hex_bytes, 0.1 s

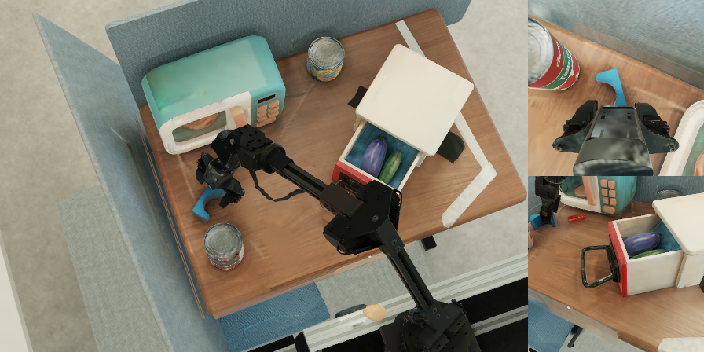R -83 1233 349, -30 91 -28, -70 -1 72, 48. Camera 1266, 0 96 29, 100 0 0

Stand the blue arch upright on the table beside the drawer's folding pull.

7F480281C800800800000
